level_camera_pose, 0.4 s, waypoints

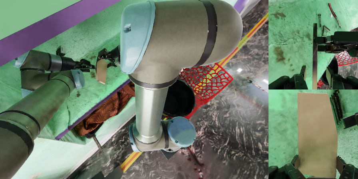R -198 655 504, -79 61 0, -61 -79 0, 76. L -246 599 422, 57 73 37, 79 -62 0, 44. Camera 745, 0 90 44, 100 0 0
R450664376421561500439421500076 L439650356557573537579438500044

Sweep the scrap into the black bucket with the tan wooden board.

R450664376421561500439421500035 L441653357557573537579438500044
